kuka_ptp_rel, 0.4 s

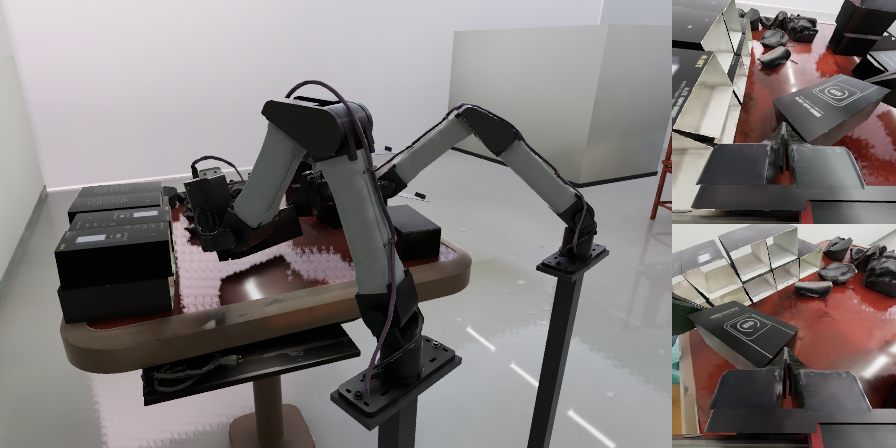R joints 44 138 98 30 5 8, 496 149 97, 77 61 -18, 60 -79 -12, 0. L joints 18 109 50 44 44 4, 478 340 94, 87 -45 -20, -43 -89 12, 0. Camera -371 769 469, 70 -62 -36, -67 -74 -1

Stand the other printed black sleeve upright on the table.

R: PTP_REL {A1 0.64, A2 0.00, A3 -2.44, A4 2.94, A5 0.90, A6 0.18}
L: PTP_REL {A1 0.44, A2 1.42, A3 -1.75, A4 3.16, A5 0.73, A6 0.04}
